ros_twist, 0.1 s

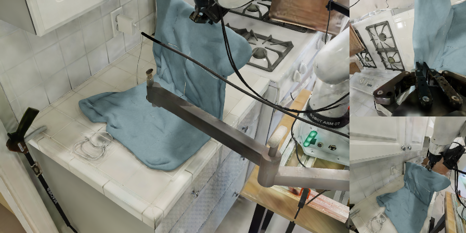R 392 57 371, 8 -52 -85, 28 83 -48, 9. Camera -23 908 864, 39 -61 -69, -84 -54 0

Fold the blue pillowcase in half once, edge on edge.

twist: {linear: {x: 0.044, y: 0.130, z: -0.027}, angular: {x: -0.23, y: 0.06, z: -0.04}}
gripper: {position: 0.000}
